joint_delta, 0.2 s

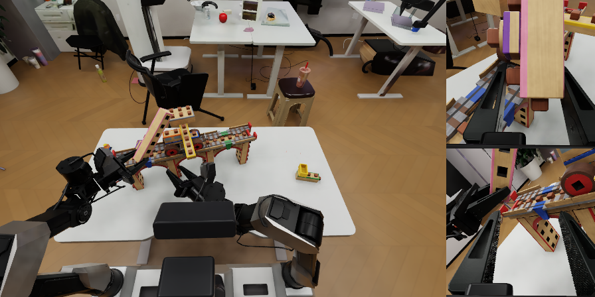R joints 63 109 -47 -64 -18 36, 265 76 258, 72 69 9, 59 -54 -60, 53. L joints -3 81 -33 -42 -40 7, 321 194 267, 71 -71 -4, -71 -70 -4, 43. Camera -86 -54 804, 62 -4 -78, -4 -100 1

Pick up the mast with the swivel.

R517530442531476532499 L490518561397499489457
